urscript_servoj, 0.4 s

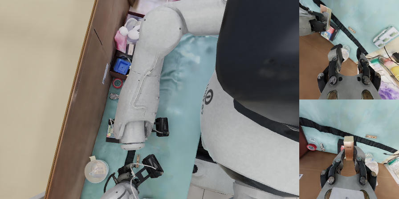R joints -1 -104 -35 -72 -123 -53 -27, 291 110 121, -2 0 -100, -33 94 1, 25. L joints -13 -18 40 -123 96 -47 -2, 268 250 203, 0 -24 -97, -70 70 -18, 40. Camera 233 123 1148, 4 -15 -99, -97 -24 0
servoj([-0.0144, -1.8134, -0.6189, -1.2548, -2.1390, -0.9248, -0.4791]) # right
rq_move(203) # right
servoj([-0.2348, -0.3092, 0.7007, -2.1469, 1.6799, -0.8173, -0.0351]) # left
rq_move(170) # left

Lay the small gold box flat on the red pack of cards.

servoj([-0.0345, -1.8513, -0.6347, -1.0614, -2.0722, -0.9161, -0.5015]) # right
rq_move(217) # right
rq_move(169) # left
